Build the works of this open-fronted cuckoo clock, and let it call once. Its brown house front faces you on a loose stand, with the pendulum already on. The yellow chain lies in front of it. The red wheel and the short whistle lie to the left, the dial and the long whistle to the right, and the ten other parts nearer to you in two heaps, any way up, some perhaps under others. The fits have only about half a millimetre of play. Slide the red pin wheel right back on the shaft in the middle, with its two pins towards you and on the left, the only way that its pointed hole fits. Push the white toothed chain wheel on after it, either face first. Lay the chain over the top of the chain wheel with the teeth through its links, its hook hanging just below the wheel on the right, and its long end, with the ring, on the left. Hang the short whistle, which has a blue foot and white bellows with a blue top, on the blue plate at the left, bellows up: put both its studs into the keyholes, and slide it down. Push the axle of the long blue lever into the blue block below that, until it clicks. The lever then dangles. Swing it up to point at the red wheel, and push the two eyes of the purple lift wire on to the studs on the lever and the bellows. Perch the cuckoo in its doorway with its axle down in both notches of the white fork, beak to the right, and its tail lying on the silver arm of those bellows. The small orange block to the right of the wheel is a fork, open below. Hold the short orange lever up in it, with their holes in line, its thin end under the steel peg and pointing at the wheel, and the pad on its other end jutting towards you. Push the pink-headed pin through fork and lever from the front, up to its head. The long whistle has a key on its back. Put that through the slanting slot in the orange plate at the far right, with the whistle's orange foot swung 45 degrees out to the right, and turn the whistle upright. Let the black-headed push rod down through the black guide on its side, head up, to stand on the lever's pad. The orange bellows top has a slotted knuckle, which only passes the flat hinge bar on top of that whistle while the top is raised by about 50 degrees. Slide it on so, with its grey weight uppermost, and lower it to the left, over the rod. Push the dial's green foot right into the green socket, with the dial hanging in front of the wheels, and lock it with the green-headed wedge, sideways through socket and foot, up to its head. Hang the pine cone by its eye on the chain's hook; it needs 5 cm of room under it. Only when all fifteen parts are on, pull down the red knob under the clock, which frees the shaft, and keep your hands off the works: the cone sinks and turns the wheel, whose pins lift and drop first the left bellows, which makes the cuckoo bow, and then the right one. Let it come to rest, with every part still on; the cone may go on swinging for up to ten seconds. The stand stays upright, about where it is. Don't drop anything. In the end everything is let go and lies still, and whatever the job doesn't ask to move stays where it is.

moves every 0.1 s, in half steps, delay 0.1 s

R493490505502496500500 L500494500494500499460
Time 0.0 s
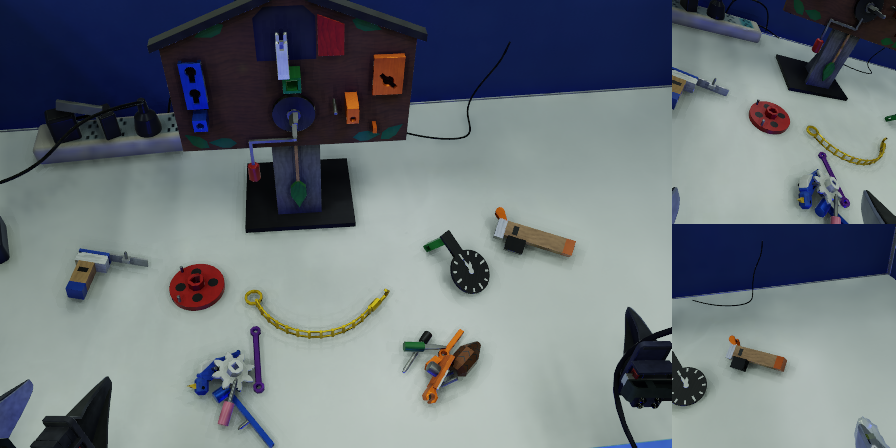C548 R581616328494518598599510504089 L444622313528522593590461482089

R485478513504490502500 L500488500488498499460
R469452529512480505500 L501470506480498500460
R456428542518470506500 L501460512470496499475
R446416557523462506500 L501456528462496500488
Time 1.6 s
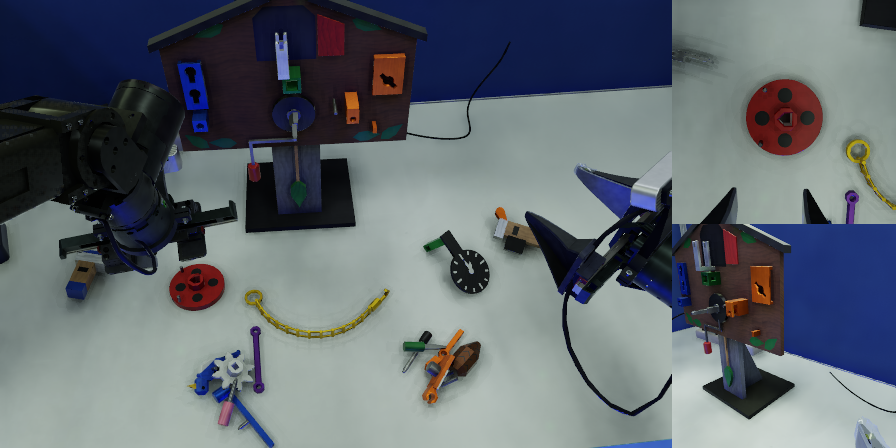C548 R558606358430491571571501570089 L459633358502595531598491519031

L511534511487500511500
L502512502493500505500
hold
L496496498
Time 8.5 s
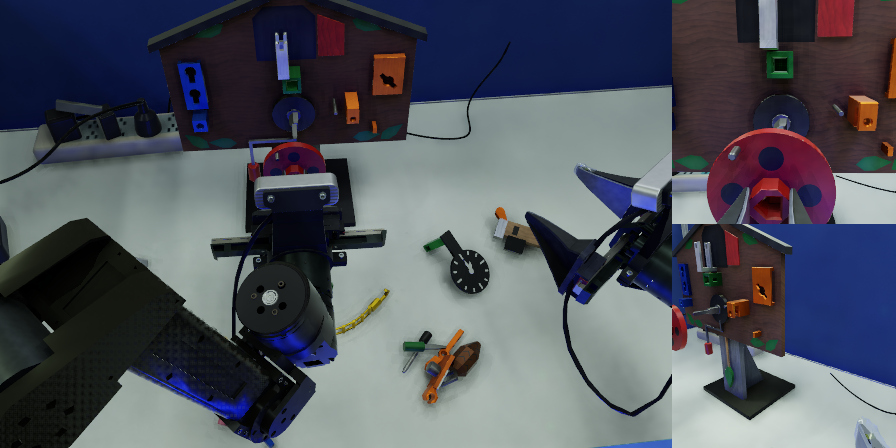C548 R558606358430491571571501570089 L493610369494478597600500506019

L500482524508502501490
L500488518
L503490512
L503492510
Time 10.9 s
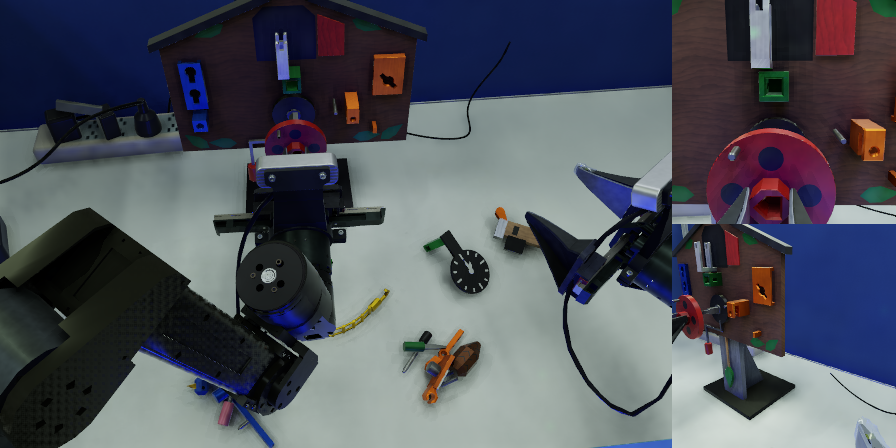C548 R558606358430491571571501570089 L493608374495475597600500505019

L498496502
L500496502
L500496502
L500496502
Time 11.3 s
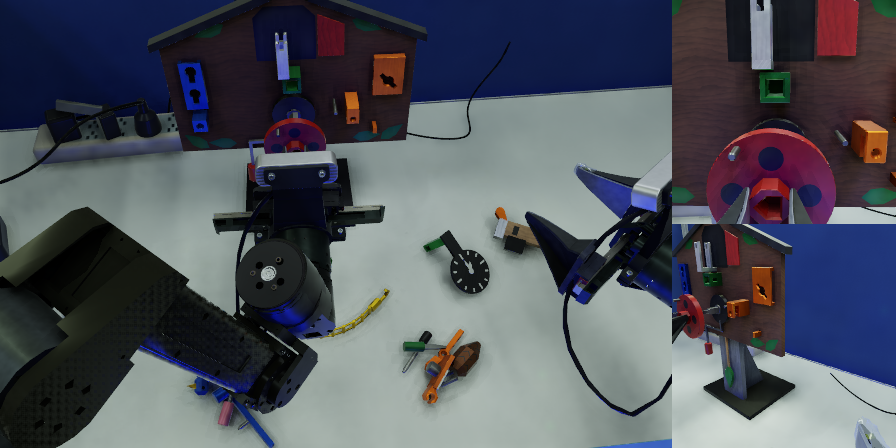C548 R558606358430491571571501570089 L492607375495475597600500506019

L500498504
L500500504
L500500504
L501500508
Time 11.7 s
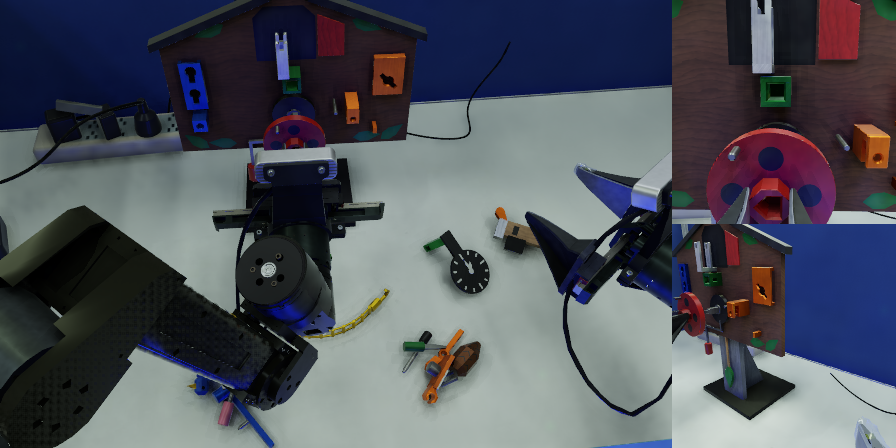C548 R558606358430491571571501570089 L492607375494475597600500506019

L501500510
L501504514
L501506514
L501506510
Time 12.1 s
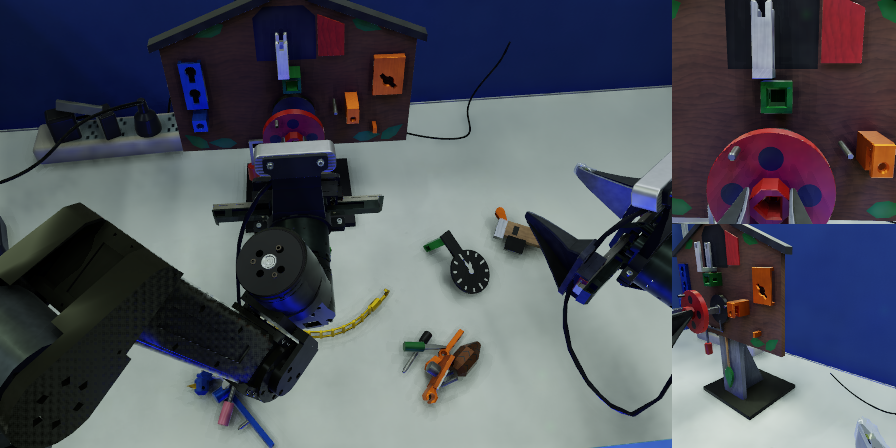C548 R558606358430491571571501570089 L492606378494475597600499506019

L503506512
L503506514
L503506512
L501506512
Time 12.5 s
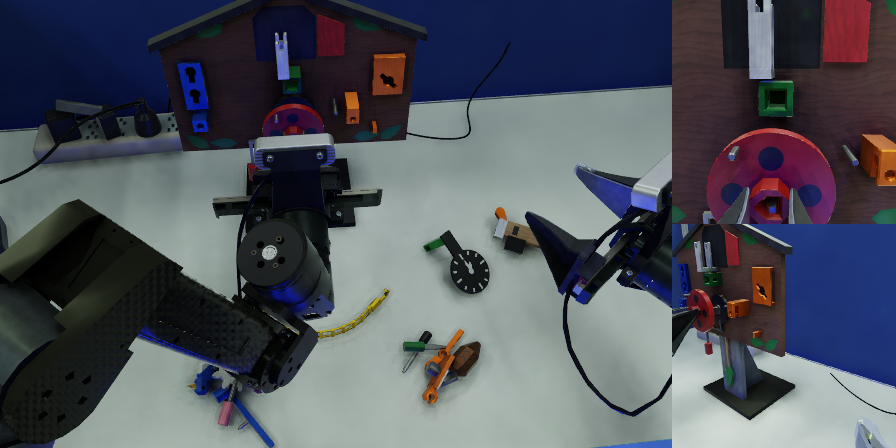C548 R558606358430491571571501570089 L492606380494475597600499506019

L503504514
L503504512
L501506512
L500504516
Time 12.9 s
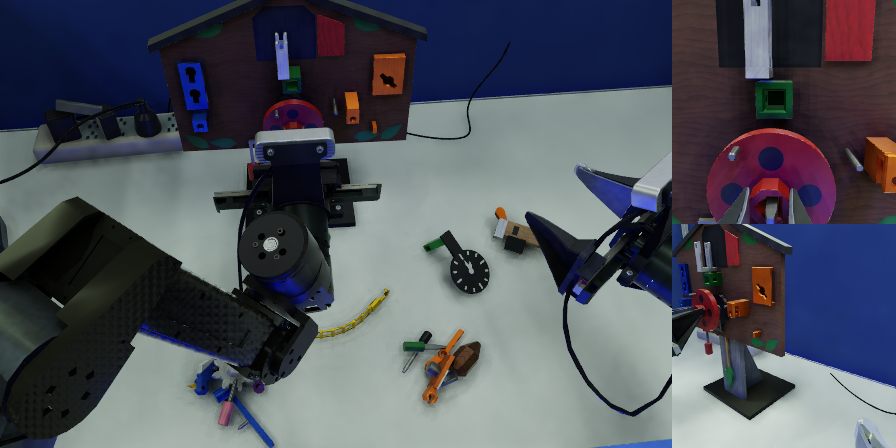C548 R558606358430491571571501570089 L492606382494476597600500506019

L503502514
L503502512
L499502514
L499502512
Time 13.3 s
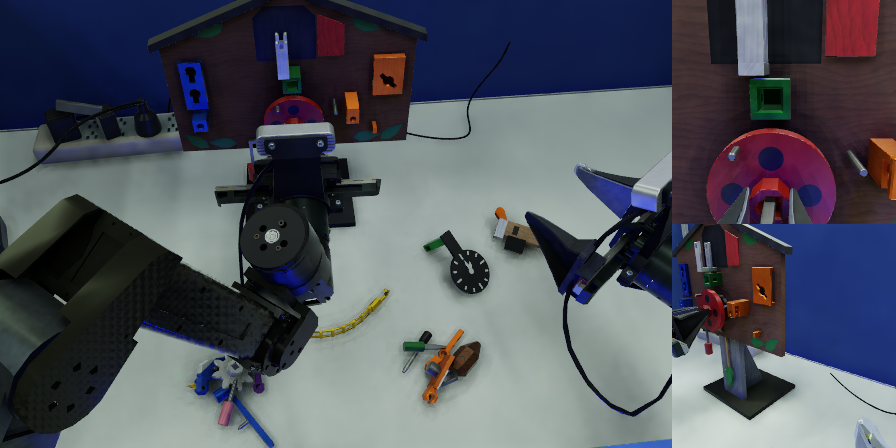C548 R558606358430491571571501570089 L492607384494476597600500506019

L499502508
L500502504
hold
hold
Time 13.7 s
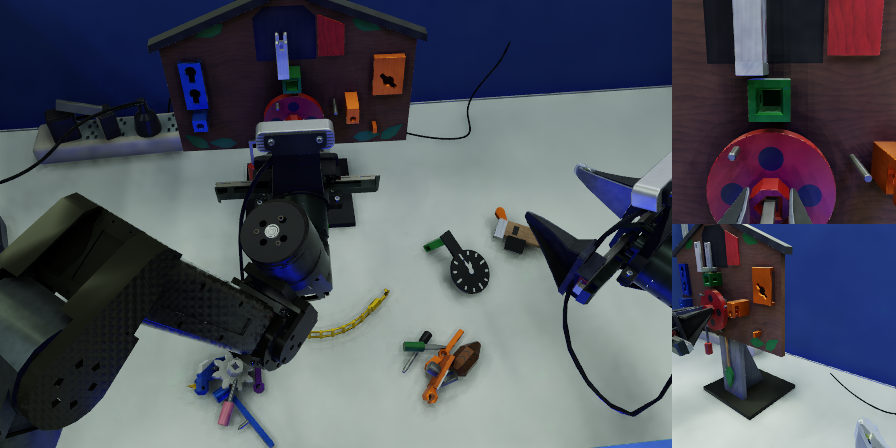C548 R558606358430491571571501570089 L491607385495476597600500506019

hold
hold
hold
L500500502
L500502504
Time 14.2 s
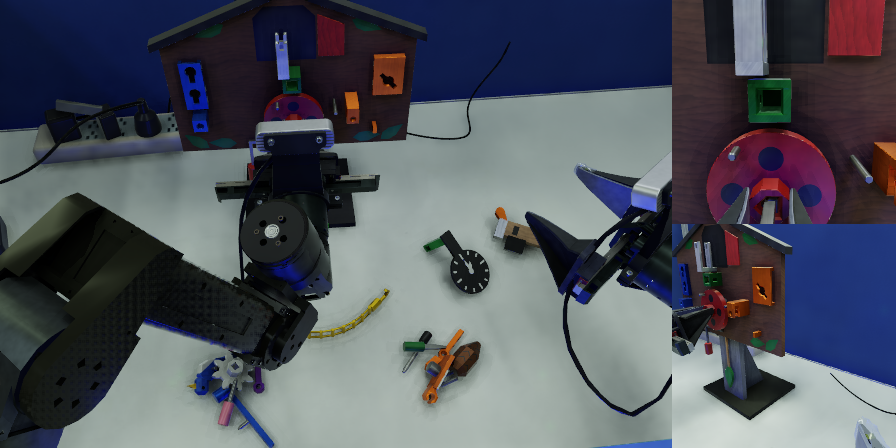C548 R558606358430491571571501570089 L491607385494475597600500506019

L499502506
L499500506
L500502504
L502502504
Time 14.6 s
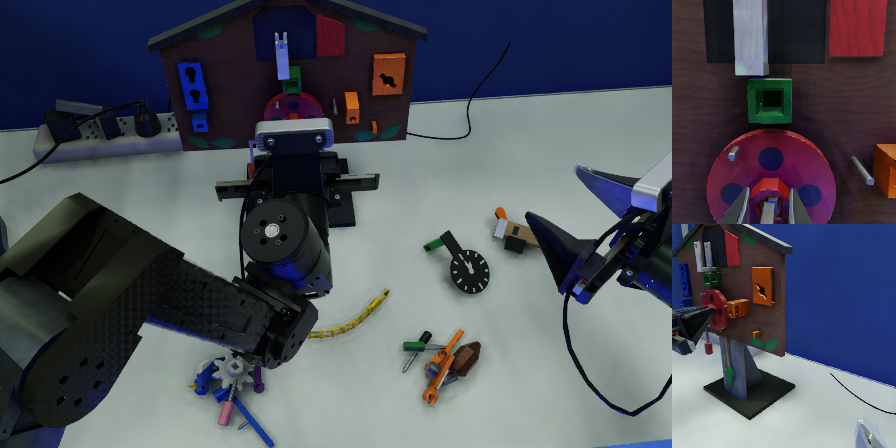C548 R558606358430491571571501570089 L492607386494475597600499506019

L502500504
L504502502
L504502502
L502502502
L502502502
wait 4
L502500500500502500514
L500500500500500500508
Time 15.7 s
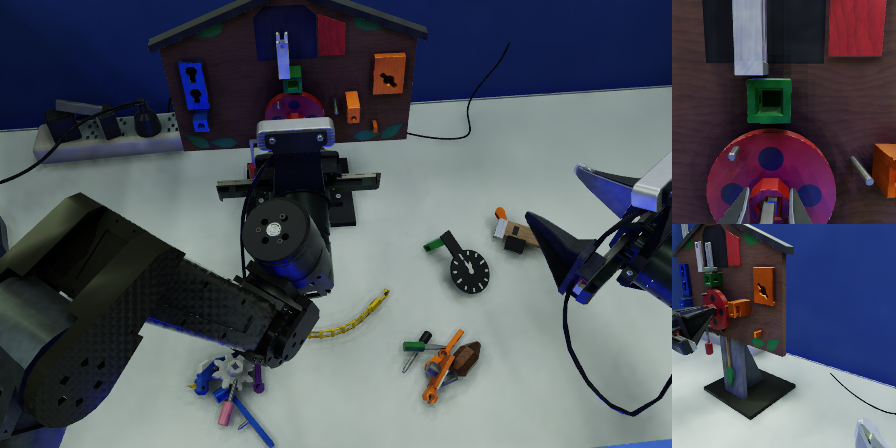C548 R558606358430491571571501570089 L492607386495475597600499505020

L500500500500500500505
L492500497
L492500497
L494500497
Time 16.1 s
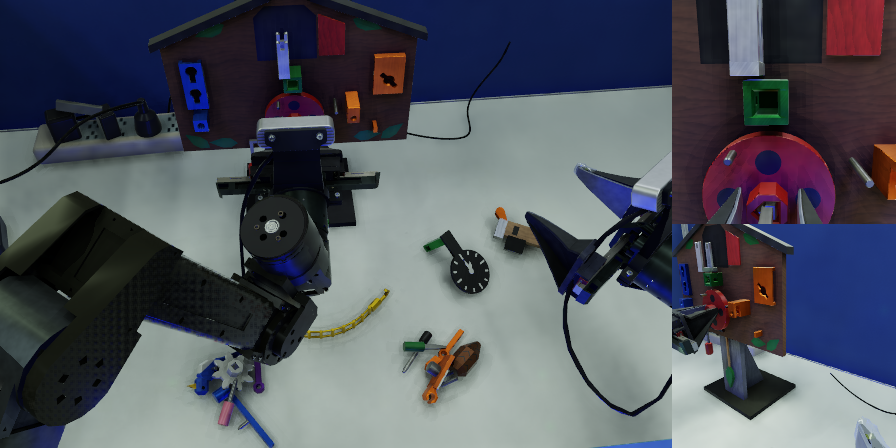C548 R558606358430491571571501570089 L492607387495475597600500505027

L496500498
hold
hold
hold
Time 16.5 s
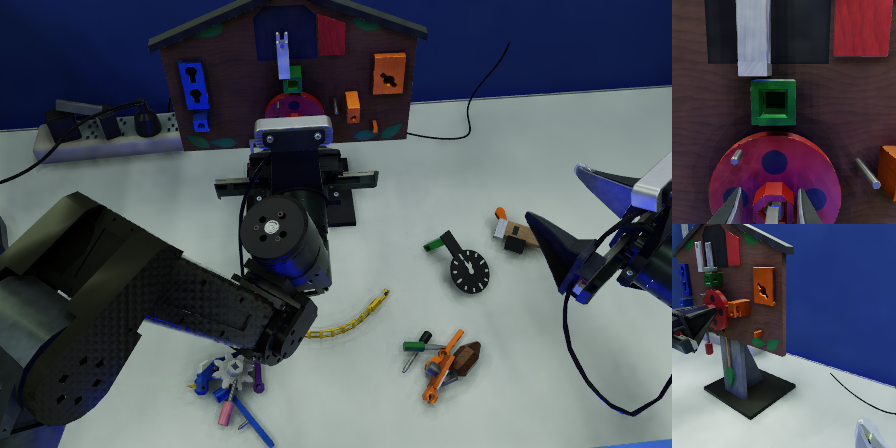C548 R558606358430491571571501570089 L491607387494475597600499506027

hold
L500502496
L501502492
L502504478
L503506466
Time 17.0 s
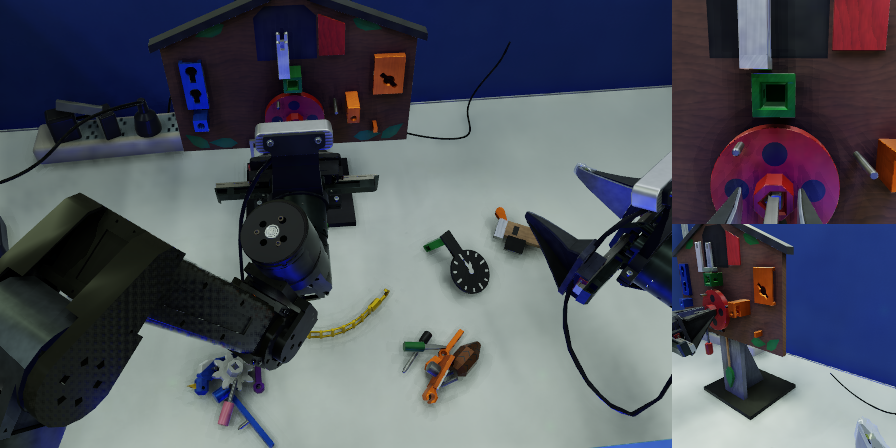C548 R558606358430491571571501570089 L491609385494476597600500506026

L510506463496502502500
L516506465491506505500
L524516484479512512500
L532530501466518517500
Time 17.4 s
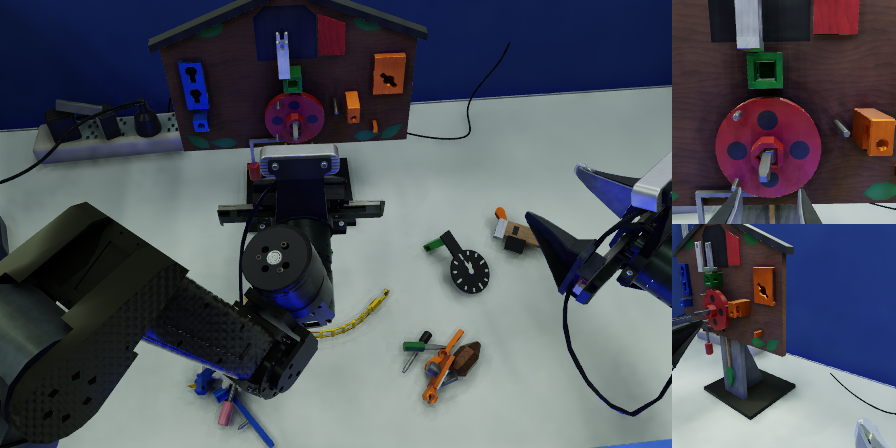C548 R558606358430491571571501570089 L494611378498482598600503502026

L535542508454524519500
L534554503446526519500
L521564488440526518500
L509568475436522518500
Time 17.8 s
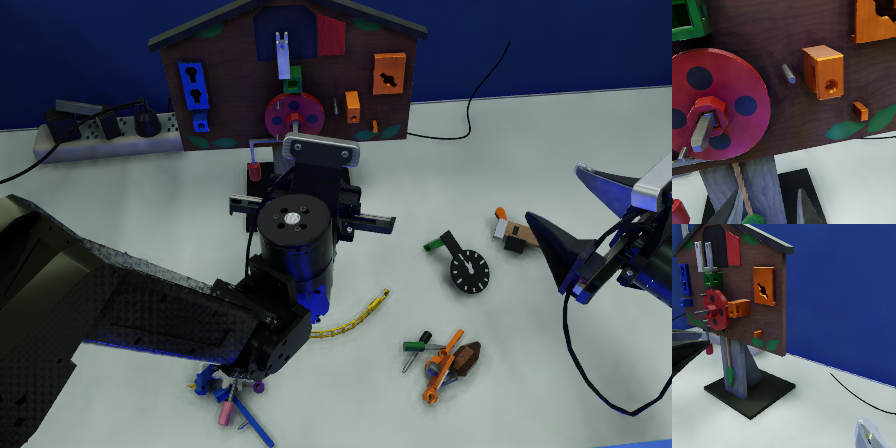C548 R558606358430491571571501570089 L499619378513515598598513485026

L494566455434518513500
L484566438432516513500
L470558417431510511500
L460552403429506511500
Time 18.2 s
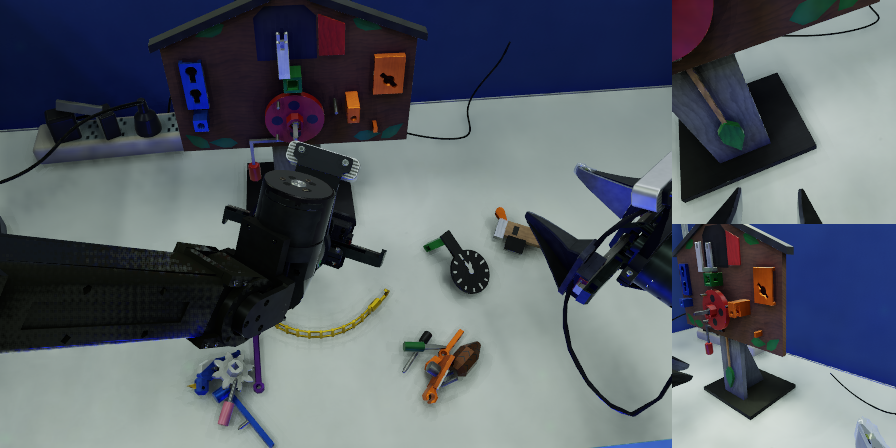C548 R558606358430491571571501570089 L497629367520555581594511469026

L449542386429502509500
L440534375429500509500
L435522367431496511500
L432512362433492511500
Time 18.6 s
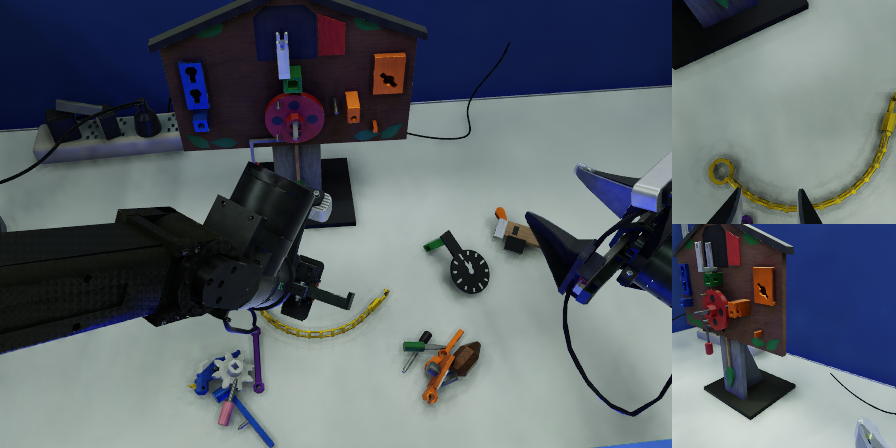C548 R558606358430491571571501570089 L487634345517585550594502466026

L437500371441490510500
L440492381447490511500
L455490413461492508500
L466492436473492505500
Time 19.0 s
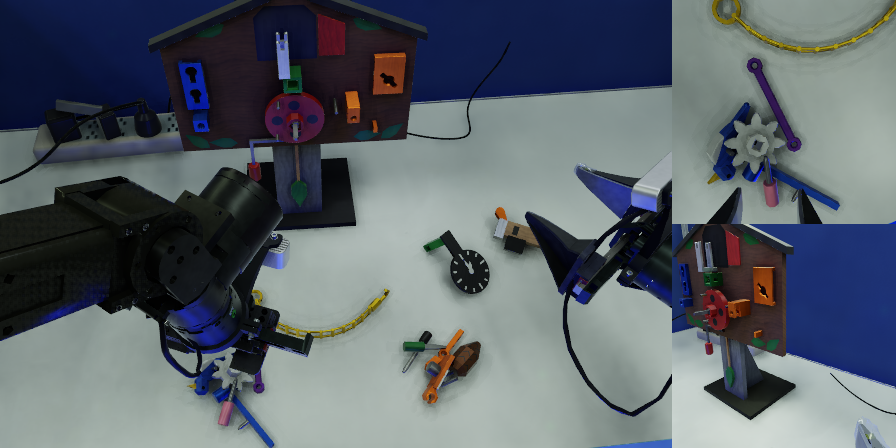C548 R558606358430491571571501570089 L477632325510597521596497471026

L483496466486496503500
L492498483494498501500
L495500491
L495500493
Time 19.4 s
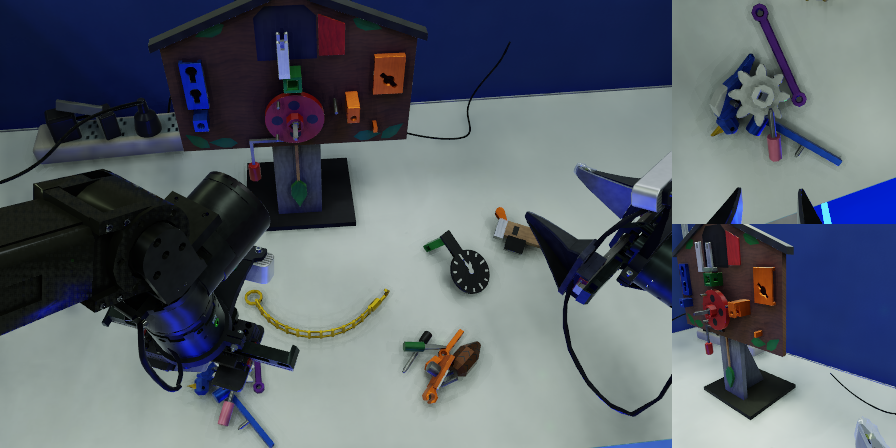C548 R558606358430491571571501570089 L476632322509598517596496473026

L494500495
L494500495
L494500495
L496500498
L498500498
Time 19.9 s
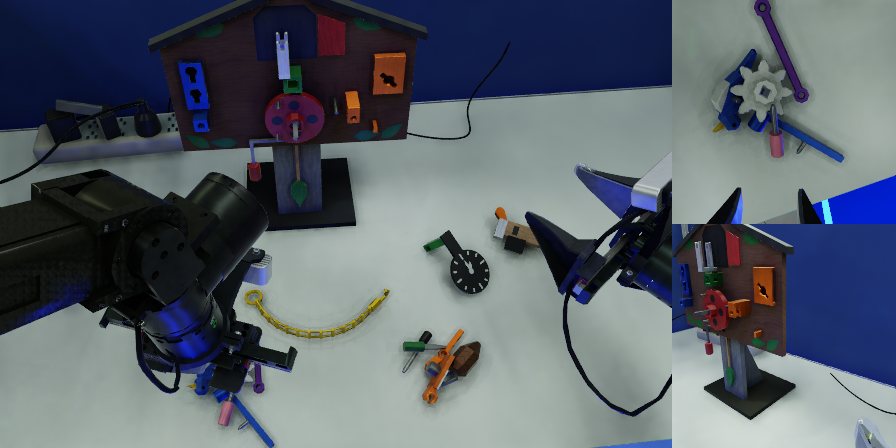C548 R558606358430491571571501570089 L475632321508598516596496473026

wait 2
L502500502496492502500
L503498506494484501500
L507498515488470501500
L508500519484456502500
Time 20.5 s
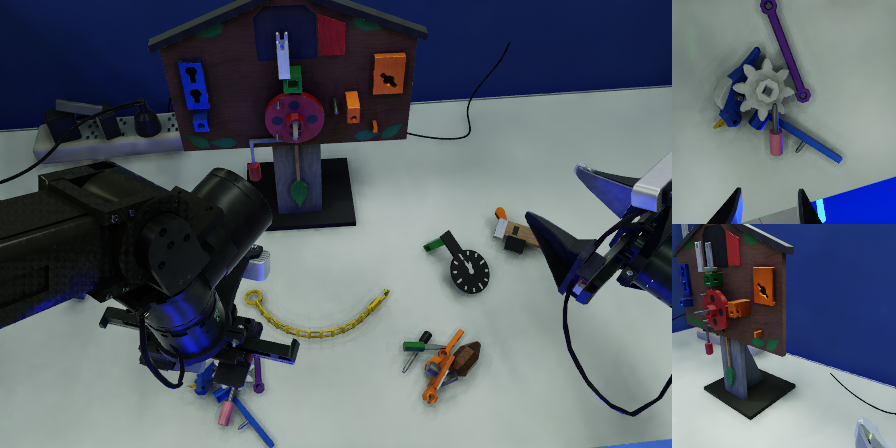C548 R558606358430491571571501570089 L476631323507599513598496482026

L508502521481444504500
L506504521479436506500
L506506521479432508500
L504506519479430510500
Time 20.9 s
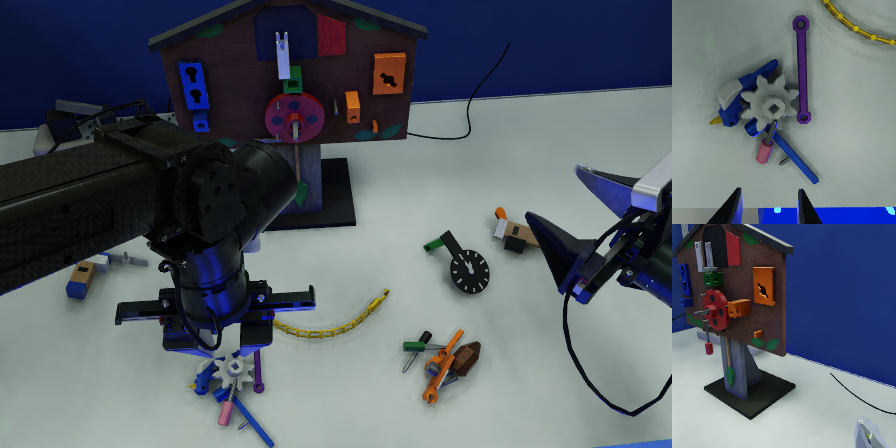C548 R558606358430491571571501570089 L478631329500600503598499520026

L502508516481430512500
L500510516480430516500
L499512512482436516500
L497512508484442516500
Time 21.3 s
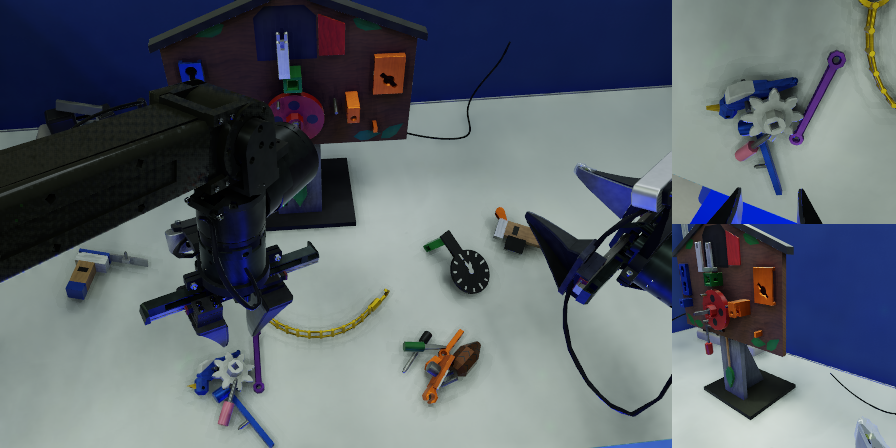C548 R558606358430491571571501570089 L479634335494599491580511559026

L498508502489458513500
L496508500493470511500
L496504498495484508500
L498502498498494504500
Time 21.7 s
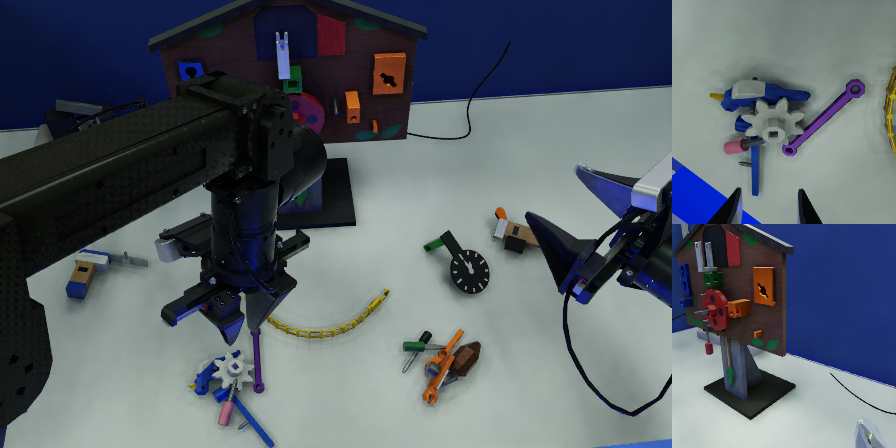C548 R558606358430491571571501570089 L478635336490598485565518574026

L496500498
hold
hold
hold
L496510498
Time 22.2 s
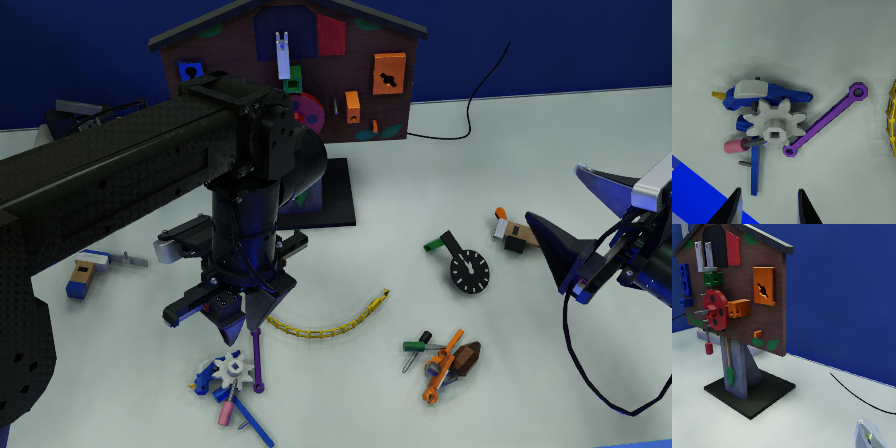C548 R558606358430491571571501570089 L478635336490598484565519574026

L494518499
L492534499
L492538501
L494534503
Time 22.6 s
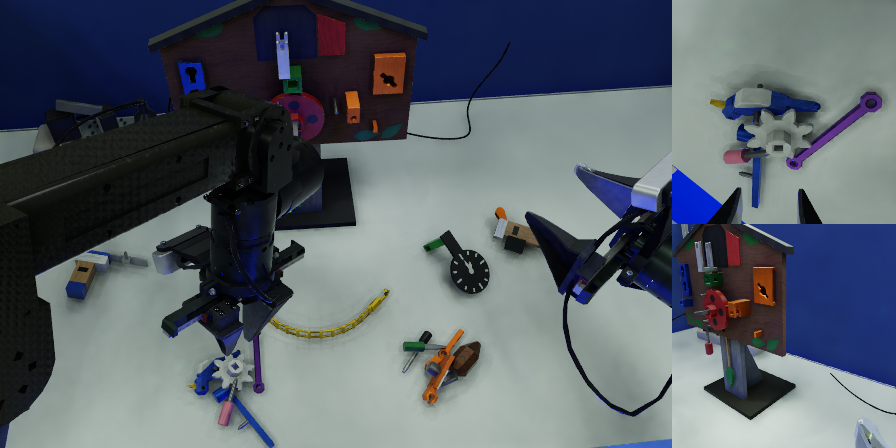C548 R558606358430491571571501570089 L477641335489598483564520574026

L496526504
L496522502
L496518502500500500500
L496516504
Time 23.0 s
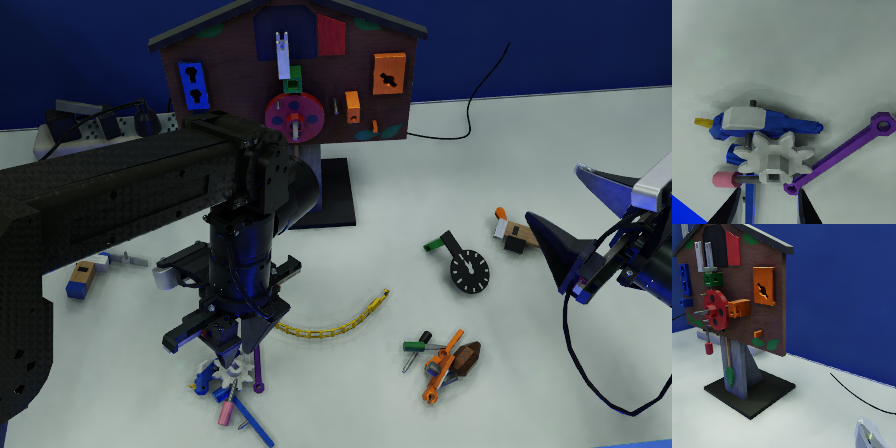C548 R558606358430491571571501570089 L476645335489598483564520575026

L496514502
L498516498
L498516498
L498512498
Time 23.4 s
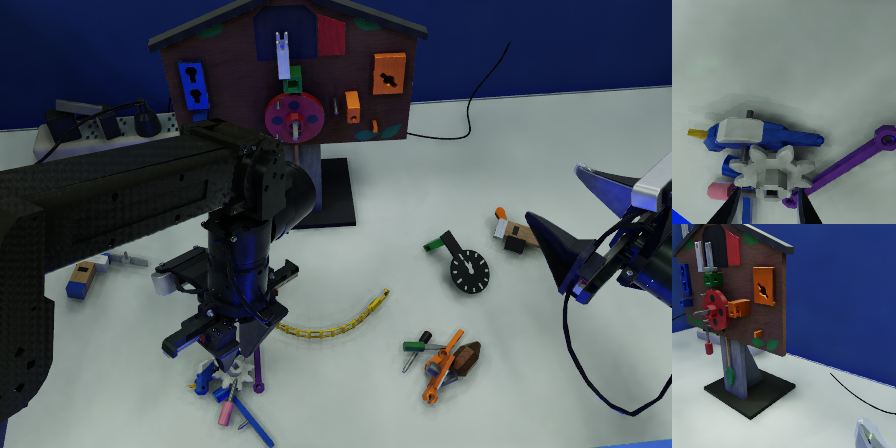C548 R558606358430491571571501570089 L475647335489598483563520575026

L498508500
L498506500
L500506500
hold
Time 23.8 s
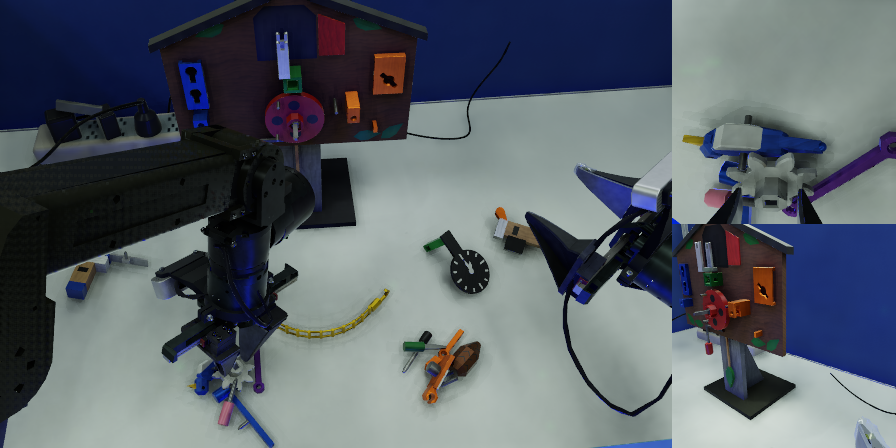C548 R558606358430491571571501570089 L475648334490598483563520575026

hold
hold
L500502500500502500474
L500502500500502500474
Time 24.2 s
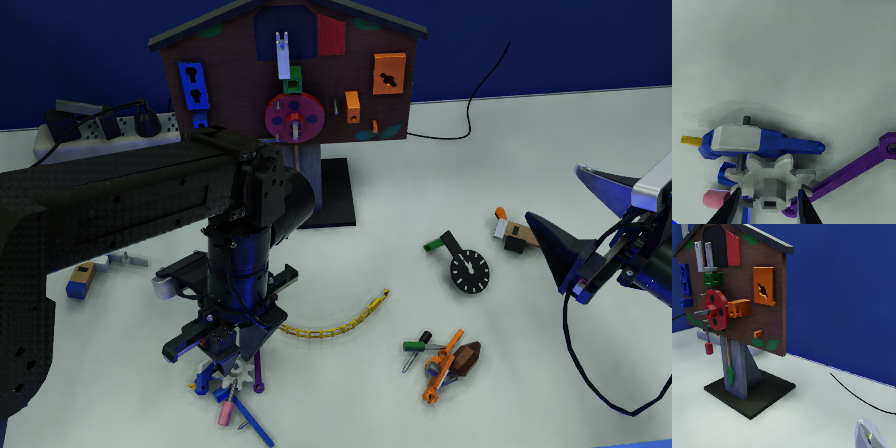C548 R558606358430491571571501570089 L475648334490598483564520575015

L500502500500502500486
L500502500500500500486
L500502500500500500486
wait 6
L500500500
L500498502
L503496506
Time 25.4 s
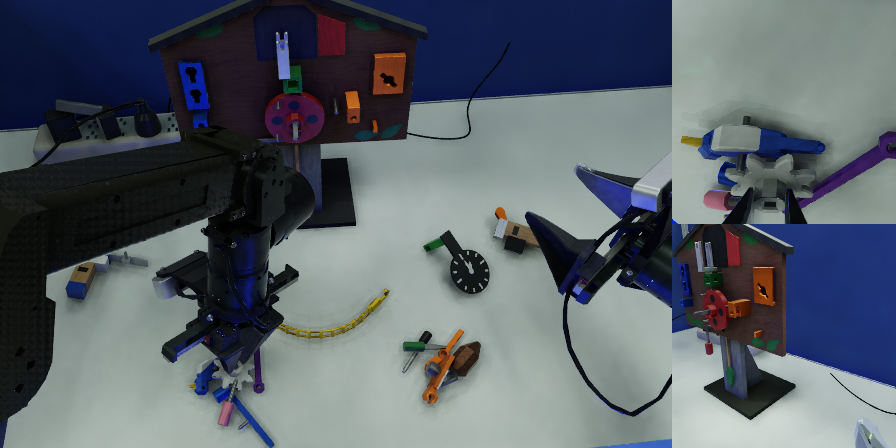C548 R558606358430491571571501570089 L475648334490598483564520574015

L507496511
L507490513
L509484513
L505464509
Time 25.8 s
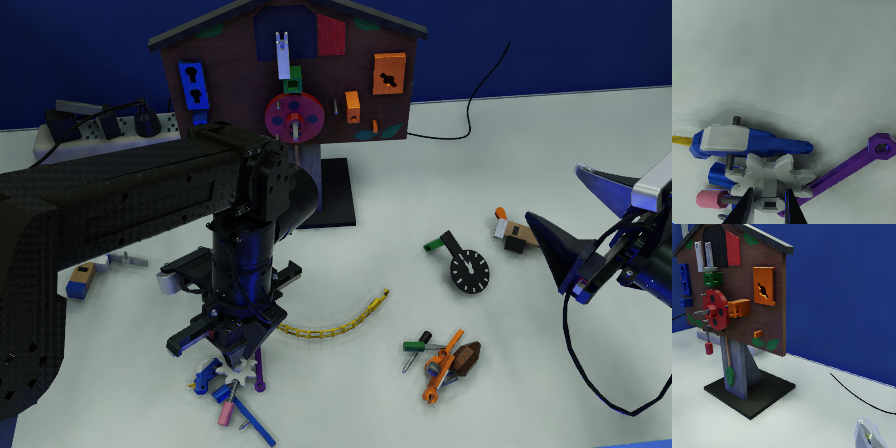C548 R558606358430491571571501570089 L477648337490598483564520574015

L504450502
L503442506504504498490
L505442511510510499490
L511456531522522498490
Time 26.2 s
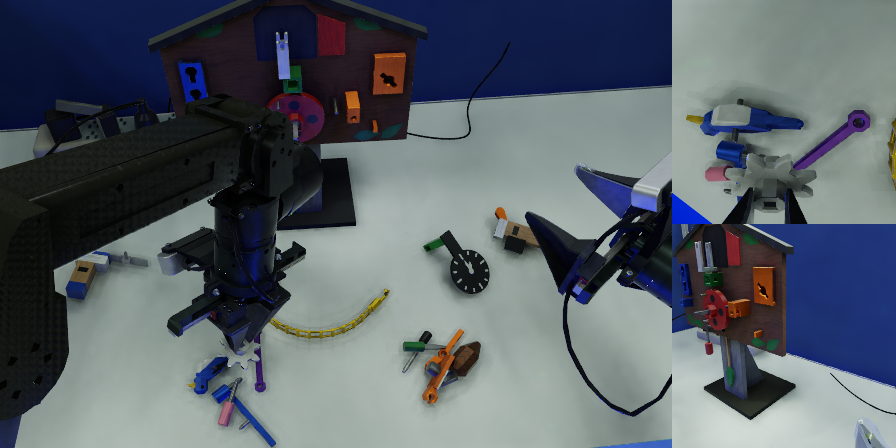C548 R558606358430491571571501570089 L478640338490598485566518573015

L517472548533532495490
L527488567545540496490
L534494578555544497490
L540488582558546500490
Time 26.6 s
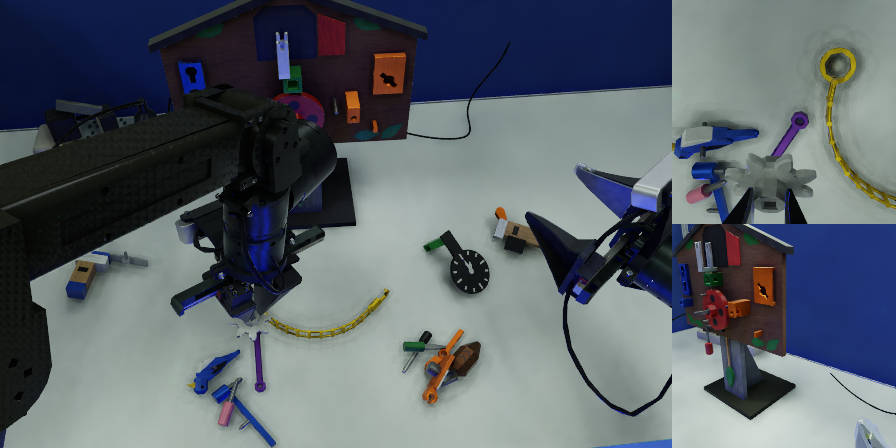C548 R558606358430491571571501570089 L482639347490599510582502558015

L542478585562544502490
L540462582564540504490
L540450578566538507490
L537434572569534511490
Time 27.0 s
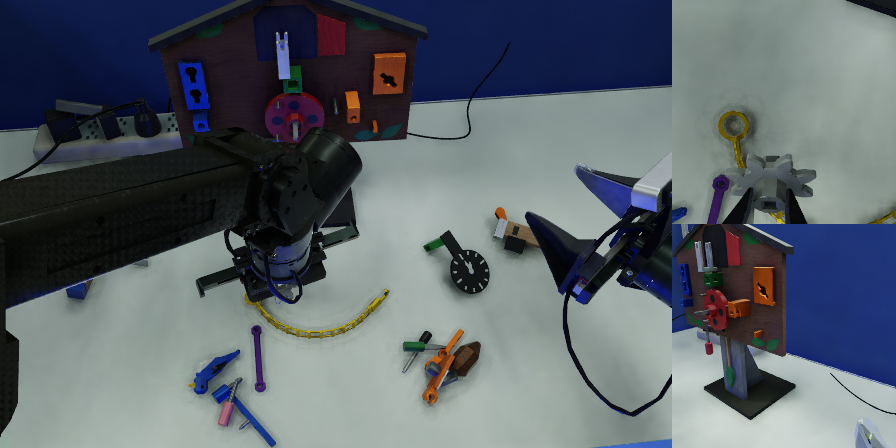C548 R558606358430491571571501570089 L489637358495589546594489531015

L536422566571530513490
L529404553573522515490
L522392542573518515490
L511384527571510515490
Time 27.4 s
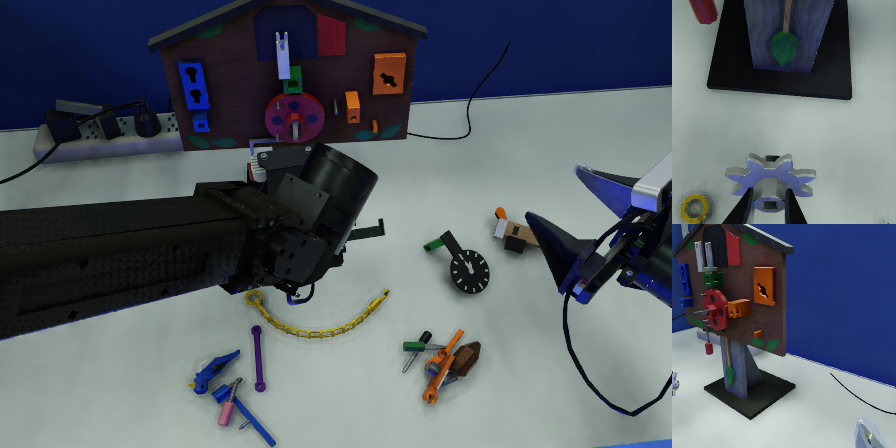C548 R558606358430491571571501570089 L494626365498563578599492509015

L502380516569504513490
L495396514557498510490
L490410515546494505490
L490436523528496501490
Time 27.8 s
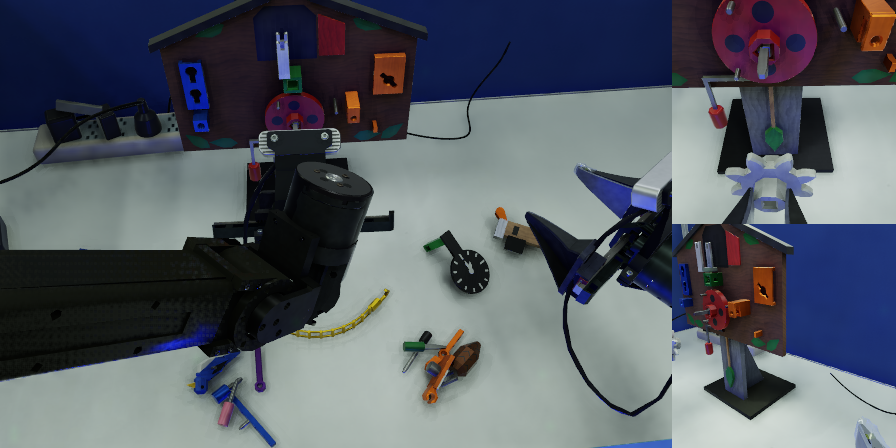C548 R558606358430491571571501570089 L494613367496533594600499505015

L493454529516498498490
L497468530510498497490
L501476526506500497490
L504480517504502496490
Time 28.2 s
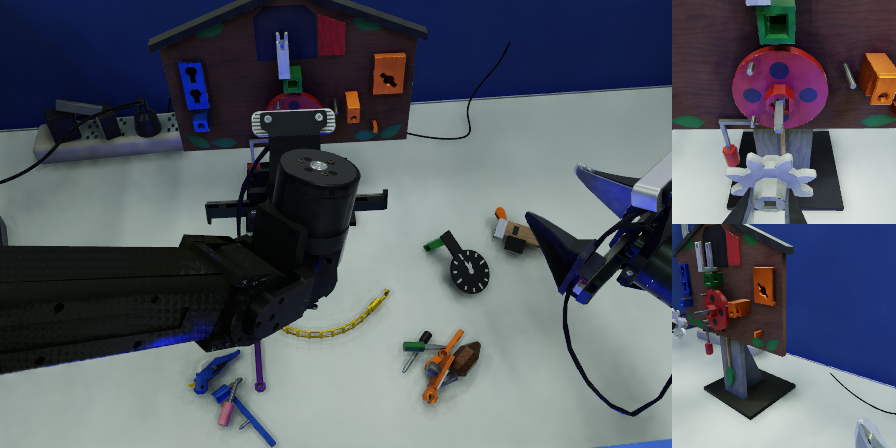C548 R558606358430491571571501570089 L492609371494528596600500507015

L503480512504502496490
L503482508504502496490
L503482506504500496490
L505482507504500496490
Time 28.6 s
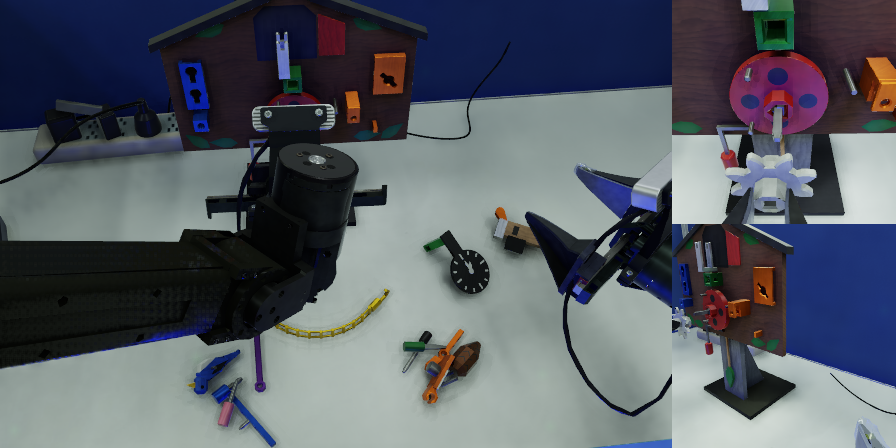C548 R558606358430491571571501570089 L492609372494528596600500506015

L503482506504500496490
L502486504
L502490502
L502492502
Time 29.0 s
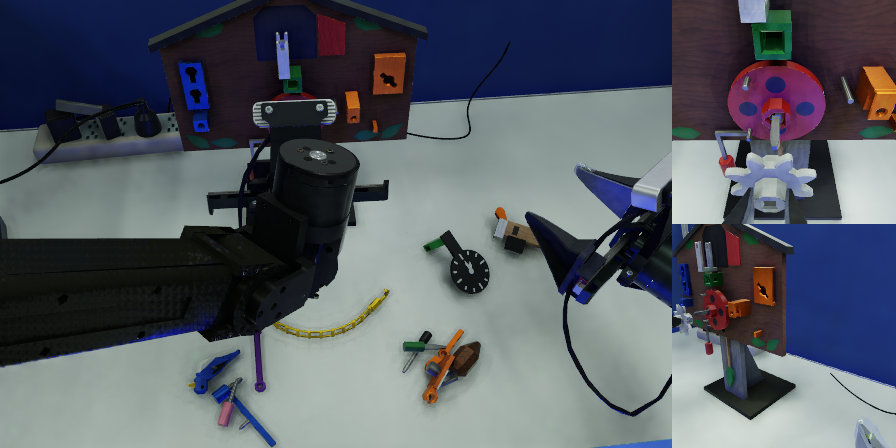C548 R558606358430491571571501570089 L493608372494527596600499506015

L502494502
hold
hold
hold
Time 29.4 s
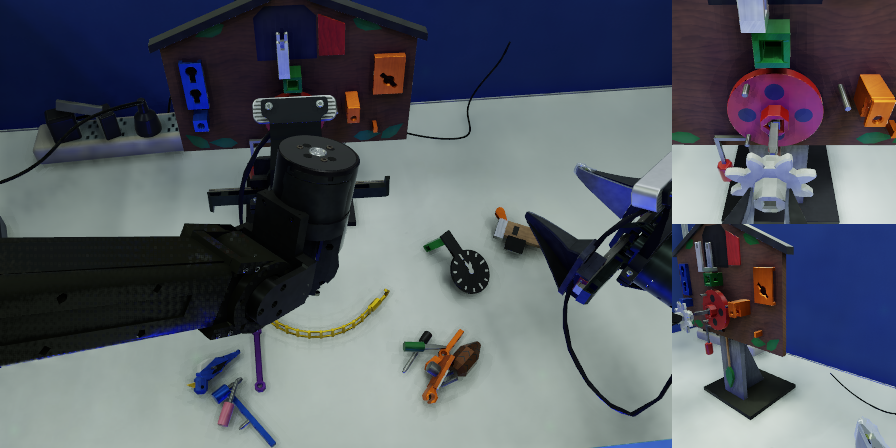C548 R558606358430491571571501570089 L493607373494527596600498506015

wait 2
L498500502
hold
L498498504502500498490
hold
L500500504
L500504502
L500504502
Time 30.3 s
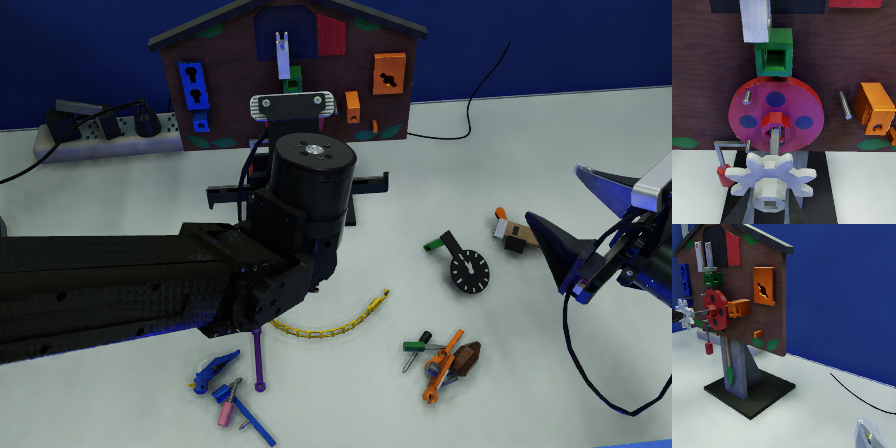C548 R558606358430491571571501570089 L493606373495526596600497506015

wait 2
L500502502
L500500504
L500500504
L500500504
L500502504
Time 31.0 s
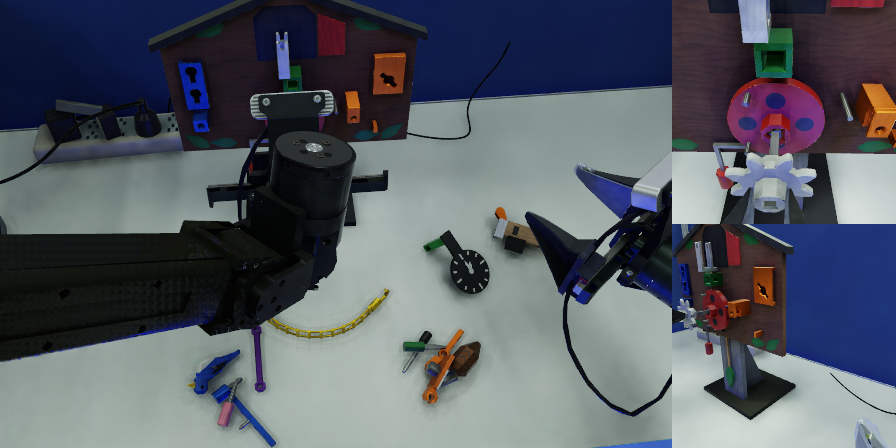C548 R558606358430491571571501570089 L493606374495526597600497506015

L499502506
L499500508
L499500508
L499500510
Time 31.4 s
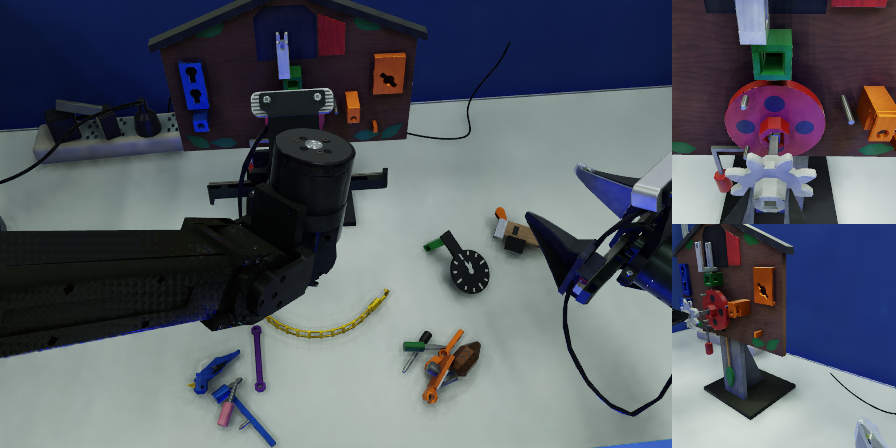C548 R558606358430491571571501570089 L493607375495526596600497506015

L499500512
L499500512
L499500512
L499500510
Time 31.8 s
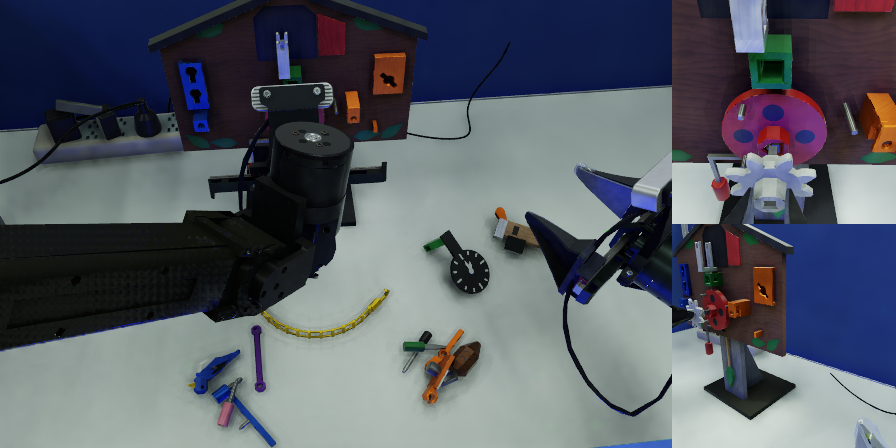C548 R558606358430491571571501570089 L492607378495526597600497506015

L499498510
L499500506
L500500504
hold
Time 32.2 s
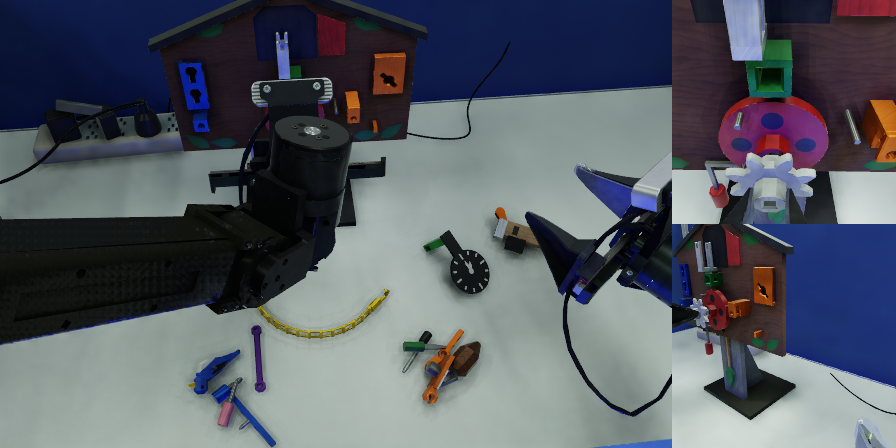C548 R558606358430491571571501570089 L492607379495526596600497506015

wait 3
L500500502
hold
L500500504
L499500506
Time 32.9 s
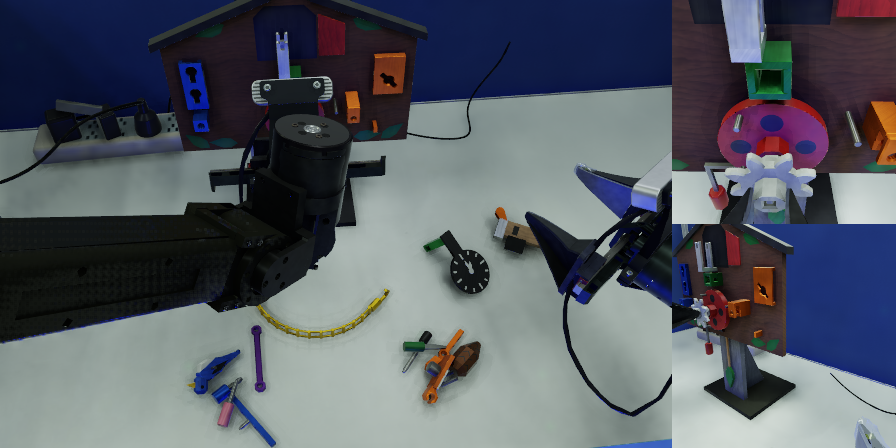C548 R558606358430491571571501570089 L492607379495526596600497506015

L499500506
hold
hold
hold
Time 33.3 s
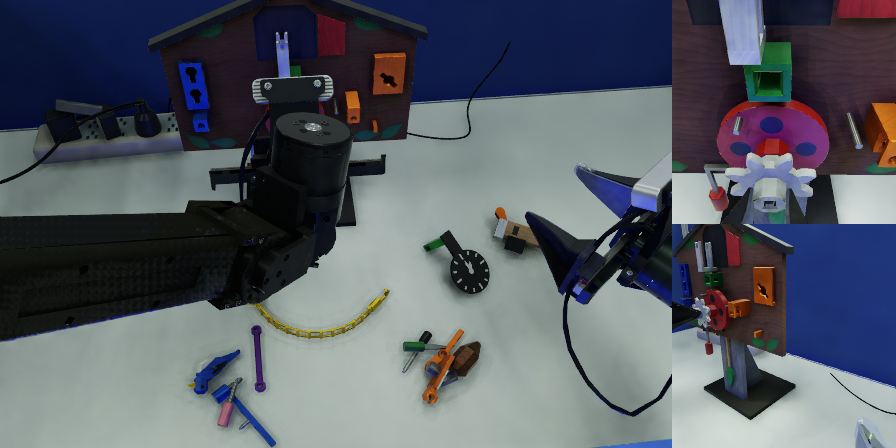C548 R558606358430491571571501570089 L492607380494526596600498507015

hold
hold
L500500500500500500514
L500500500500500500508
L500500500500500500505
